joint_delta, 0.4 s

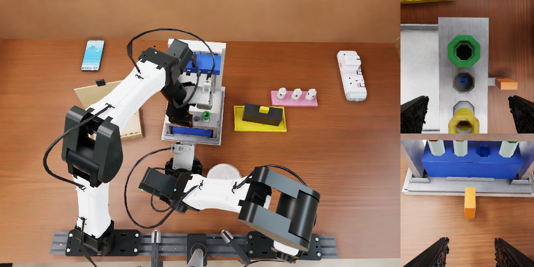R joints 70 104 53 -22 47 66, 237 25 73, 76 -6 -64, -8 -100 0, 35. L joints -26 119 103 -67 20 68, 359 14 137, -5 -35 -93, -100 9 2, 66. Camera -44 -21 886, 41 1 -91, 1 -100 0

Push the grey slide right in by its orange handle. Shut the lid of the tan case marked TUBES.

R435533489602461409501 L595415552471417548496
